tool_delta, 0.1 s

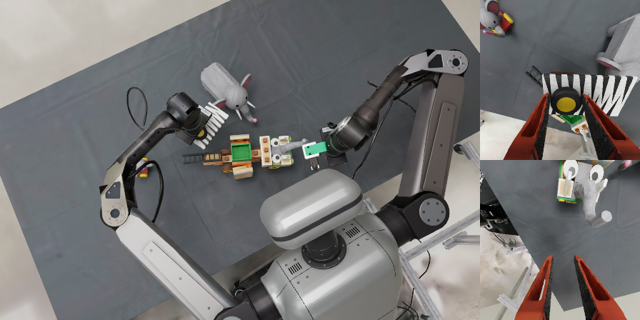R 257 1051 251, -5 100 7, -21 -8 97, 31. L -127 1058 308, 4 100 7, 57 -8 82, 44. Camera 1281, 0 98 21, 100 0 0

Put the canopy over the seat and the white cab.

R500500500500500500499 L489505490500501509487
